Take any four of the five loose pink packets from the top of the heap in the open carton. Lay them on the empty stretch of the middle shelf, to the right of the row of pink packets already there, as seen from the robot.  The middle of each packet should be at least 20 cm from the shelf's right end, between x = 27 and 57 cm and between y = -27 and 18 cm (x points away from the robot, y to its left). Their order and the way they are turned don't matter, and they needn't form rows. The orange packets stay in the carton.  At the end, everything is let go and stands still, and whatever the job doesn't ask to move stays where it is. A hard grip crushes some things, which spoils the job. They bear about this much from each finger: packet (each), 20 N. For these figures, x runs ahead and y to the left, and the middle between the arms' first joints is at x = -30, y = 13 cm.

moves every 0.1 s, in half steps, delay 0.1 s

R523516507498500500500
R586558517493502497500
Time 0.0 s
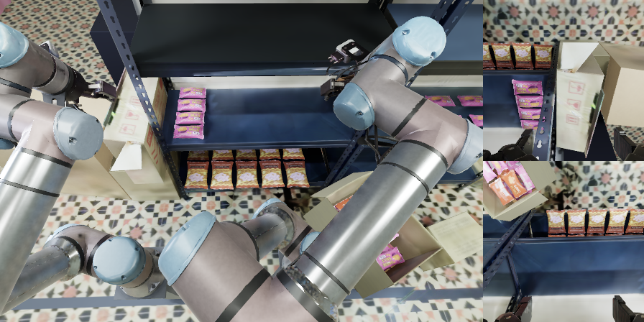C559 R573632385499587549400500499087 L404632379497587550400500494088

R679624524485502493500
R667616520485502493500
R738678503479502492500
R686644495483502495500
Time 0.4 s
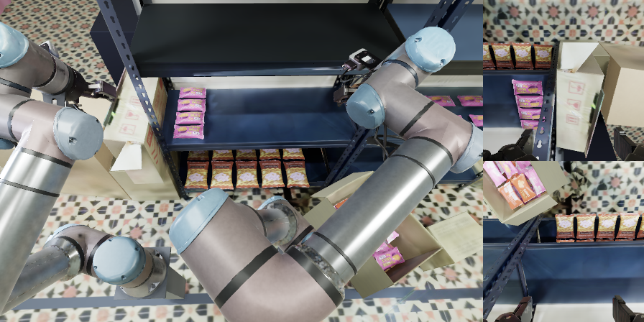C559 R588643388501589545400502499087 L404632379497587550400500494088

R744706462476500495500
R687664461482500499500
R728724418476500499500
R671676427482500500500
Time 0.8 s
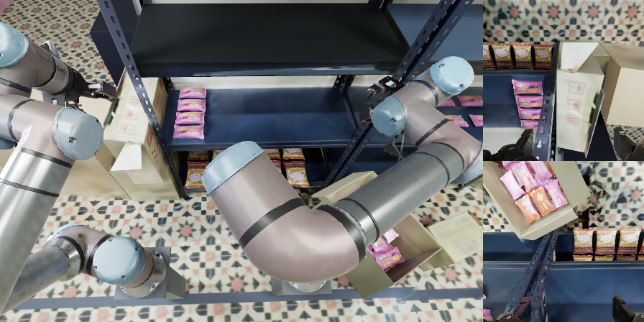C559 R614664386504593538400504499087 L404632379497587550400500494088

R692724384479498504500
R639672405483498503500
R643702373483498505500
R601650401487498504500
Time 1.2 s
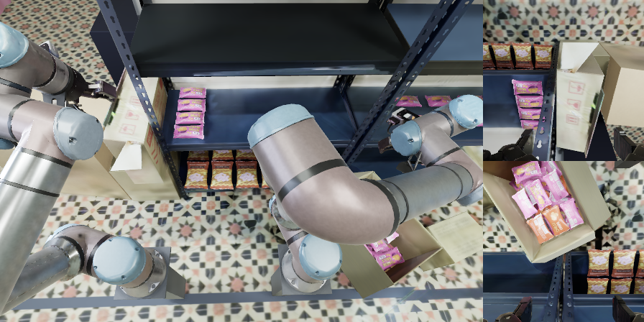C559 R636687375503595530400503498087 L404632379497587550400500494088

R591658387487498506500
R568632401491498506500
R547598426493498505500
R528564450
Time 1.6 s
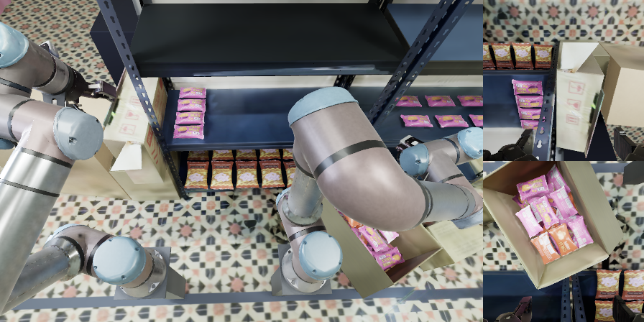C559 R648706362500597525400501497087 L404632379497587550400500494088

R516536472
R507518487
R503510494
R500504498
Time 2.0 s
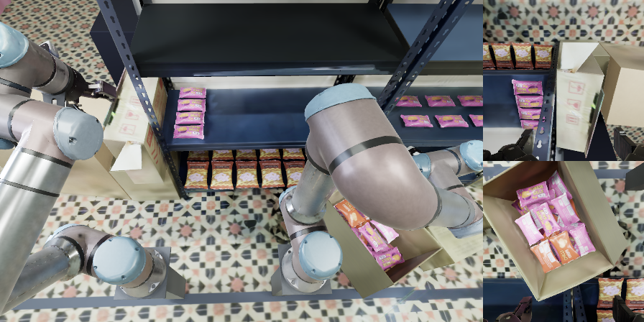C559 R650712358499597523400500497087 L404632379497587550400500494088

hold
hold
hold
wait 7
R506504499
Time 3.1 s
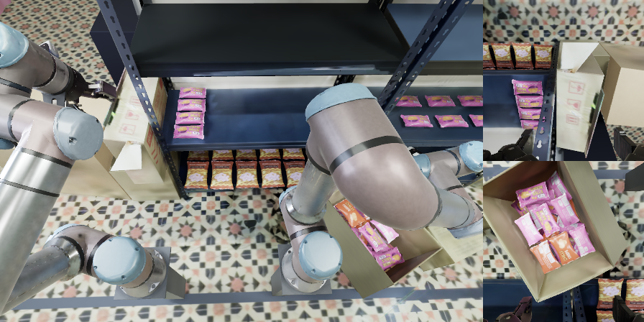C559 R650712358499597523400500497087 L404632379497587550400500494088

R521518498500496500500
R539542497502492502500
R562572496502488502500
R585606492503482505500
R602640487505478505500
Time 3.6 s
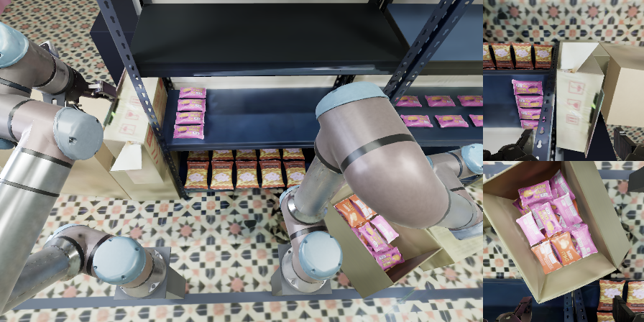C559 R654716358498597523400499494087 L404632379497587550400500494088

R612676481507474505500
R613710473509472506500
R608740466511468506500
R579694472507476503500
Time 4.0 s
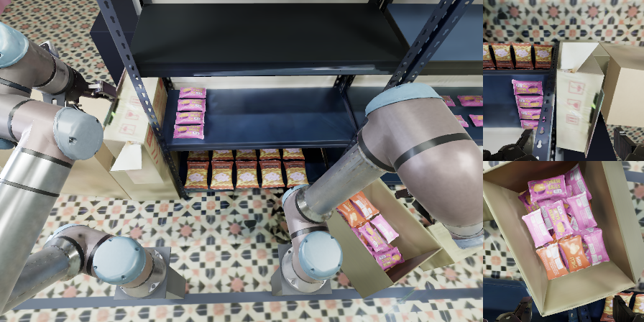C559 R667736356493596525401497484087 L404632379497587550400500494088

R568712466509474504500
R552730461509474504500
R539760457514472503500
R523710464510478502500
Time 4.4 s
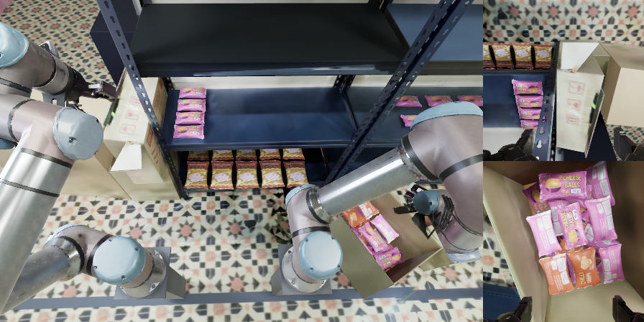C559 R676762352489595528404497473087 L404632379497587550400500494088

R508720461512476502500
R491724462512476502500
R477732459514476503500
R465730461514476501500
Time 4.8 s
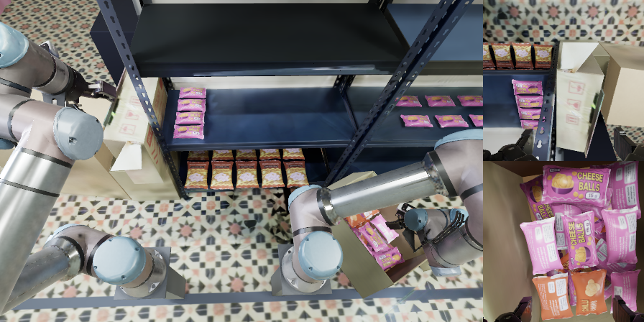C559 R678789348485594531407497463087 L404632379497587550400500494088

R456710465512480500500
R455676471510484500500
R459630480508488500500
R470584486506492501500
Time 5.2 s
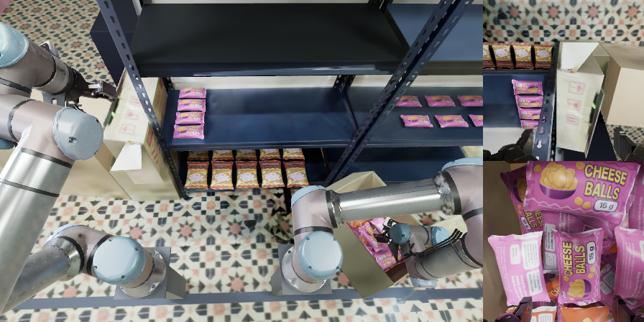C559 R674814343482592535411499454087 L404632379497587550400500494088

R481550492
R489526496
R494514497
R496508497
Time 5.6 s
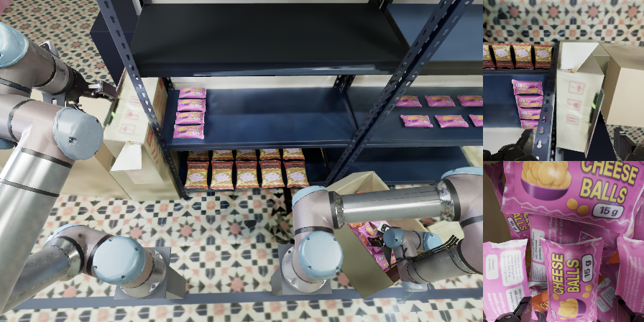C559 R672821342480591536412500452087 L404632379497587550400500494088

R496506497
R498504498
hold
hold
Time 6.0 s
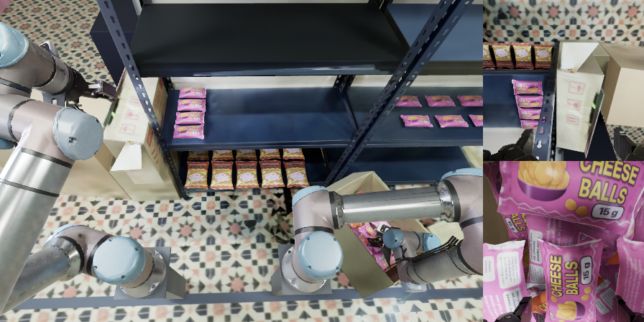C559 R671822342480591536412500452087 L404632379497587550400500494088

hold
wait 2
R500504500500500500488
R500510500500500500488
R500514500500500500488
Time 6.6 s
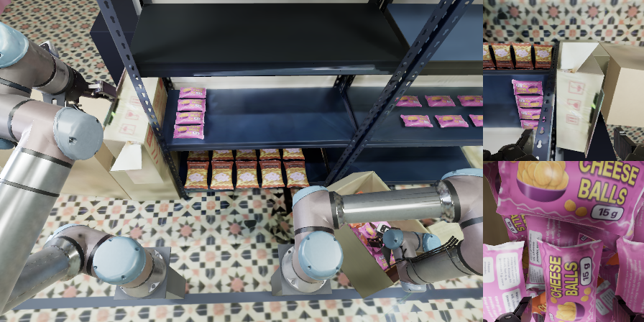C559 R671822342480591536412500452087 L404632379497587550400500494088

R500516500
R500516498
R500516498500498500500
R500514498
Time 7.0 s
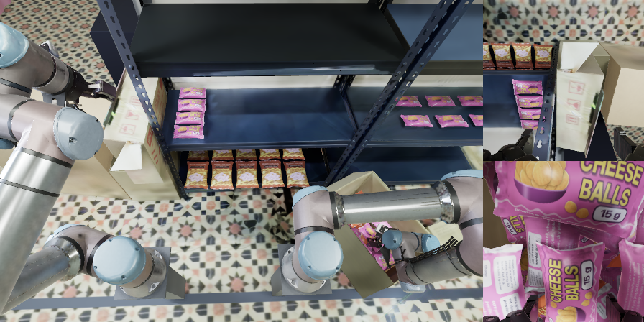C559 R671824342480591536412500452075 L404632379497587550400500494088

R500512500
R500512500
R500512500
R500510500
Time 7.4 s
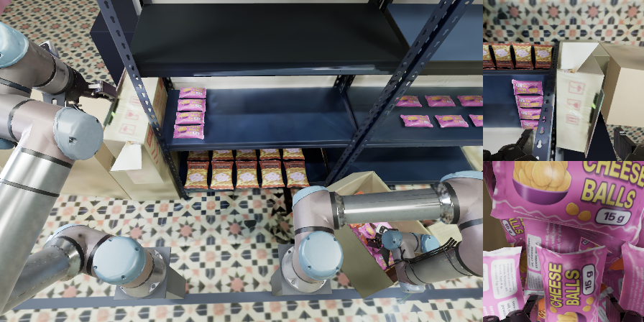C559 R671826342480591536413500451075 L404632379497587550400500494088

R500510500
R498510500
R498510500
R498508500
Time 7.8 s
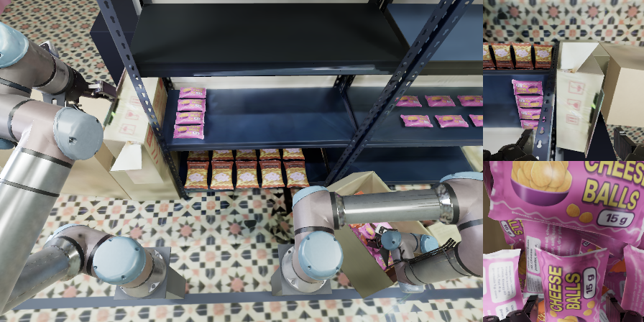C559 R671827342480591536413500451075 L404632379497587550400500494088

R500508500
R500508500
R500508500
R500510500
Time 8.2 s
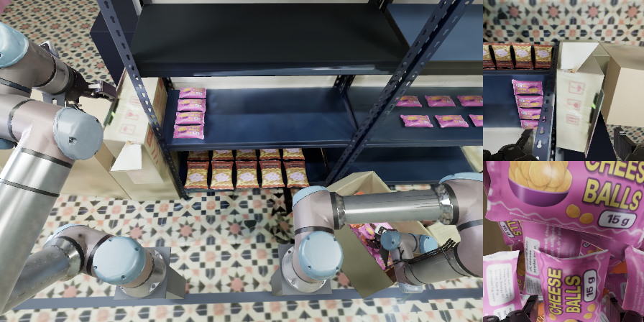C559 R671828342480591536413500451075 L404632379497587550400500494088

R500510500
R500508500
R498506500
hold
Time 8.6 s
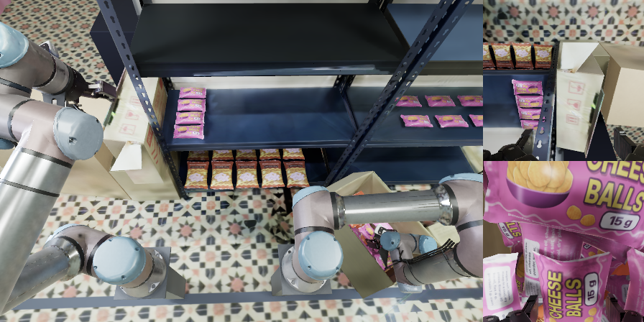C559 R671829342480591536413500451075 L404632379497587550400500494088

hold
hold
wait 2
R500498500498500500488
R500498500500500500488
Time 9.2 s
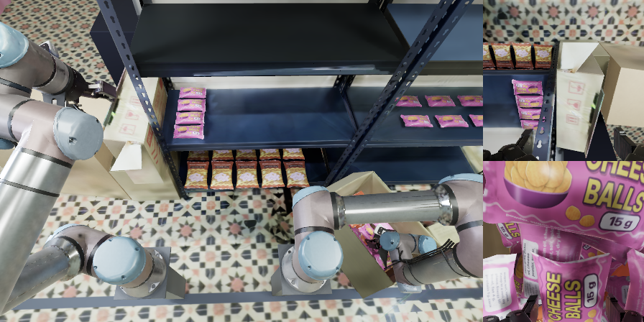C559 R671829342480591536413500451075 L404632379497587550400500494088

R500498500500500500488
hold
R500498500500500500495
hold
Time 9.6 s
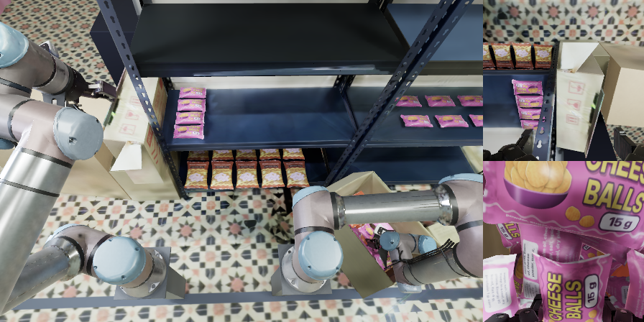C559 R671829342480591536413500451063 L404632379497587550400500494088

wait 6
R500490502
R500478502
R500478502
R499470504
R497464504
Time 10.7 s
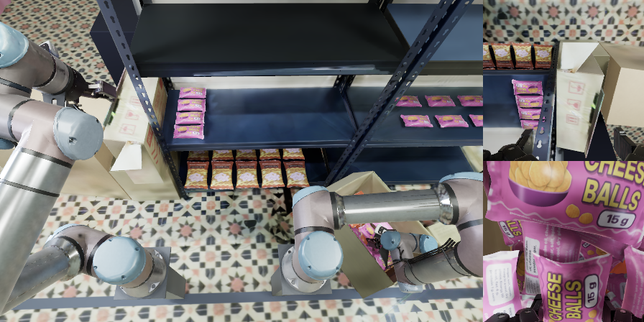C559 R671827342480591536413500451063 L404632379497587550400500494088

R497458506
R497460506
R497458506
R495458507
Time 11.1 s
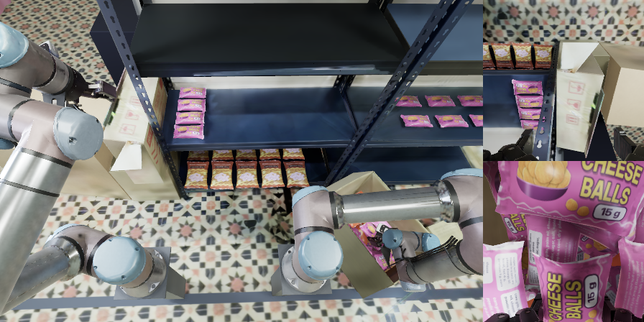C559 R671823342480591536413500451063 L404632379497587550400500494088

R494458509
R495468507
R497478506
R497486504
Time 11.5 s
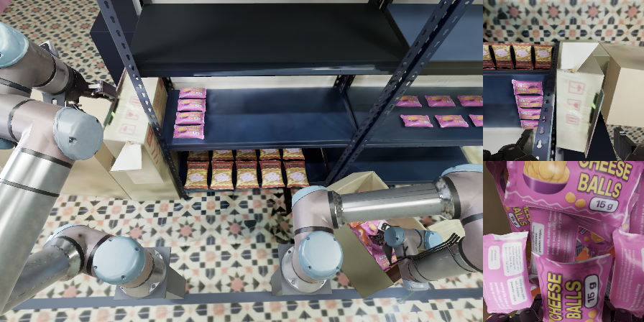C559 R671818343480591536413500451063 L404632379497587550400500494088

R500494502
hold
hold
hold
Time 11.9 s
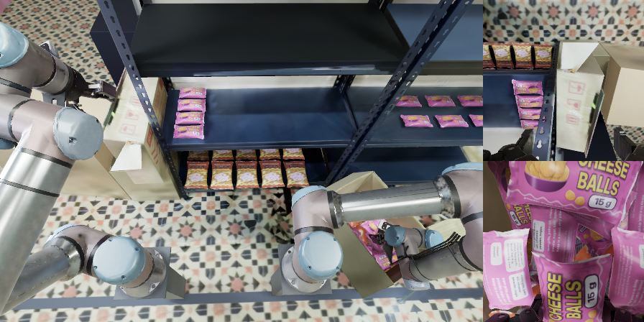C559 R670817343480591536413500451063 L404632379497587550400500494088

hold
R499494504
R496476520498502500500
R490448541496506499500
R478416569494510497500
R465382597493514497500
R446350622493518495500
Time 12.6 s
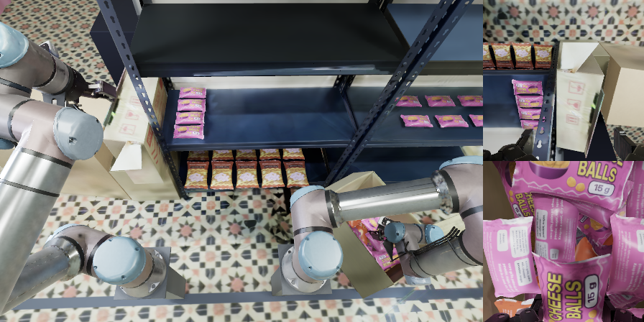C559 R670813347480592535412499452063 L404632379497587550400500494088

R423322644493520495500
R394302659495524495500
R409342625497518495500
R383334628499520496500
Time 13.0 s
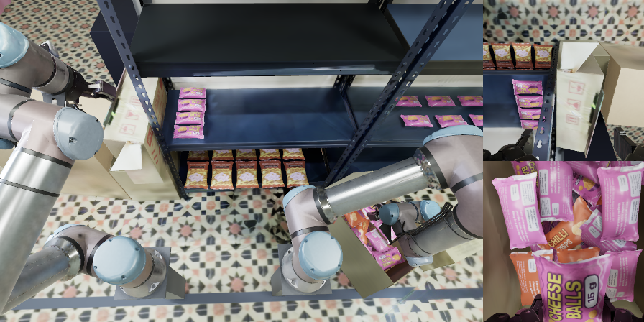C559 R661791364485593533408500460063 L404632379497587550400500494088

R357326627499522496500
R381362601501518496500
R350350603503522496500
R322344598505524497500
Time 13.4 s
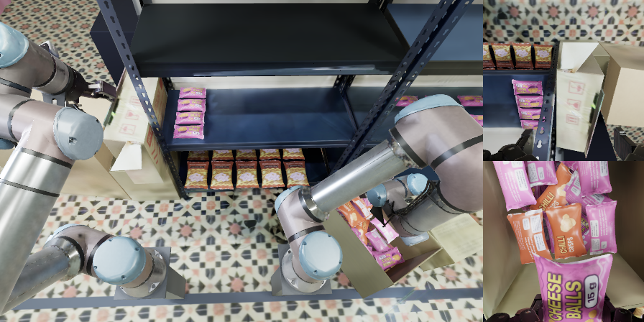C559 R647771379490594534405501468063 L404632379497587550400500494088

R351376575505518497500
R323366570506520499500
R305366560510522500500
R281362549512524502500
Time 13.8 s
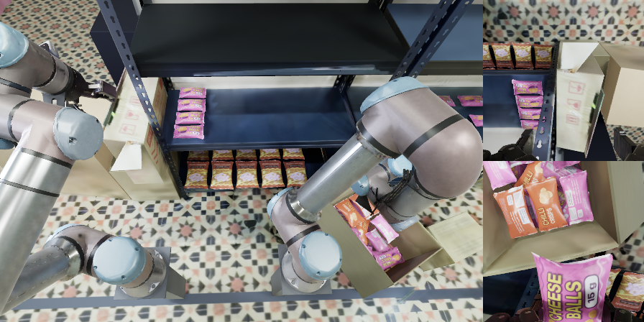C559 R627755390494593536403503477063 L404632379497587550400500494088

R322394535510518502500
R319402520511518504500
R323412508513516505500
R323418498513516507500
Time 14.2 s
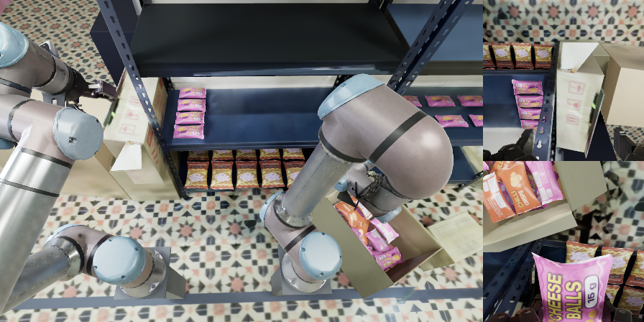C559 R606741395496591540401503484063 L404632379497587550400500494088

R332428492513516507500
R358442487511514506500
R394458488509510506500
R433474489506506503500
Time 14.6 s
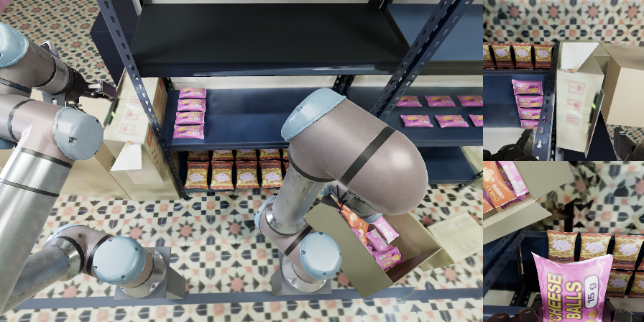C559 R584731395497589546400501492063 L404632379497587550400500494088

R463486493
R480494496
R490498498
R496498499
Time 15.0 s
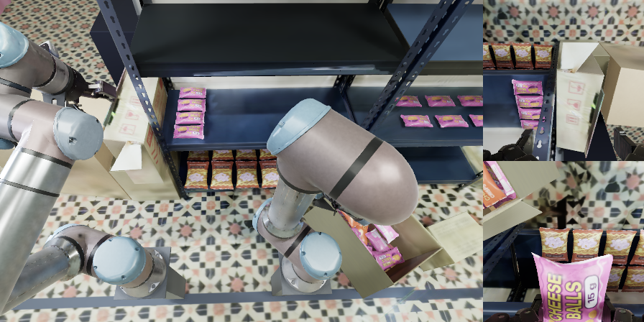C559 R577728394497588548400500494063 L404632379497587550400500494088

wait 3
R497502504
R490500520
R475498546496500501500
R457496577494500501500
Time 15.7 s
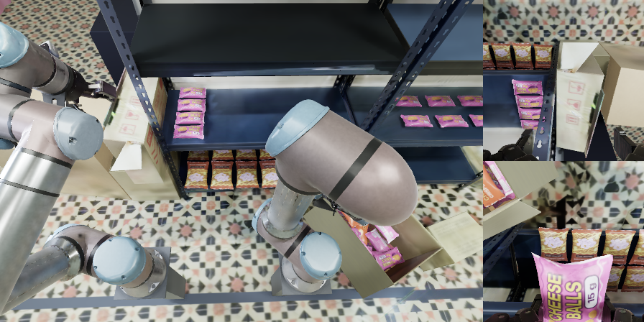C559 R576728394497588548400500494063 L404632379497587550400500494088

R428494610492500500500
R396496637492502498500
R357496658494502499500
R316498670
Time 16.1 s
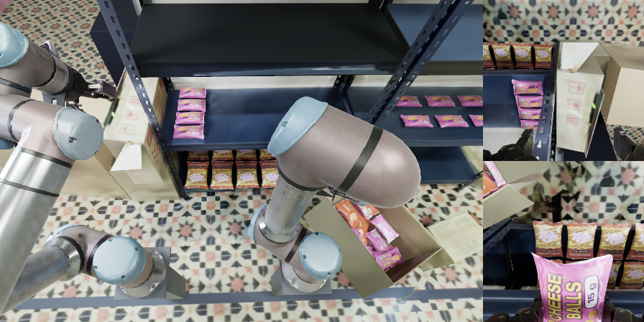C559 R569728406497589545400500494063 L404632379497587550400500494088

R345498635
R318500632500502498500
R290502624502504498500
R257504620504504499500
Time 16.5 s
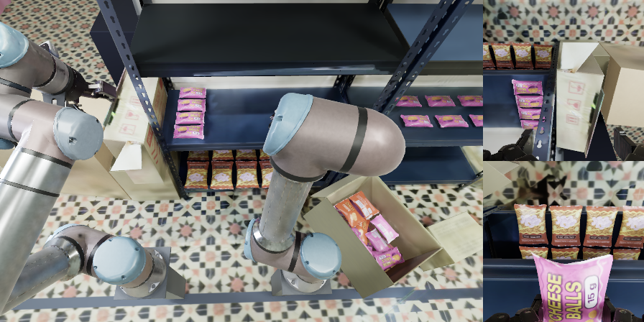C559 R549727423498590544400500495063 L404632379497587550400500494088

R301504590504504499500
R292506576506502499500
R297506558508502502500
R308506546508502502500
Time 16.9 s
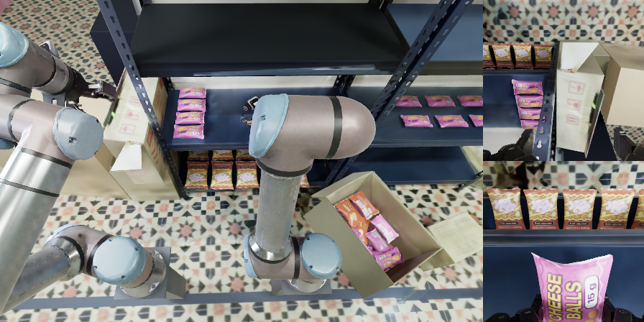C559 R526728435499589545400501496063 L404632379497587550400500494088

R343506533506502503500
R392504520
R435504512
R466502506
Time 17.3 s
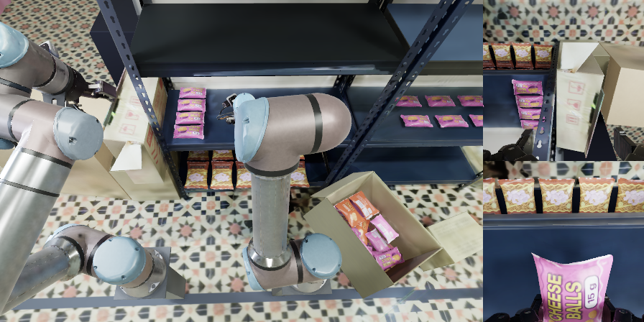C559 R505728440499588548400500497063 L404632379497587550400500494088

R485502505
R493502503
R497502504
hold
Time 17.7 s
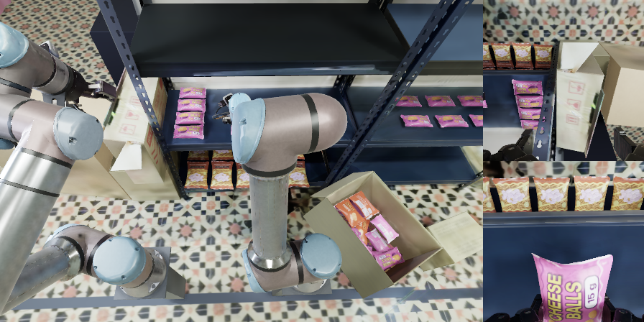C559 R501728440498588548400500497063 L404632379497587550400500494088

R500508502
R500512502
R502516502
R502516502
